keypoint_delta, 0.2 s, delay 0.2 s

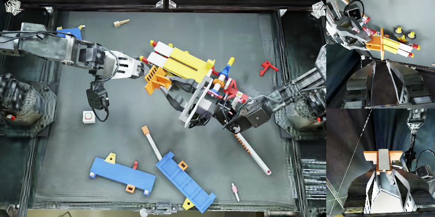R 11 765 362, -86 1 52, -51 -5 -86, 26. L -53 718 381, 62 77 17, -75 52 40, 21. Camera 993, 0 93 35, 100 0 0

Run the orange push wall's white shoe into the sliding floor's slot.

R500500500487498478514501523 L508517504503499498496504501
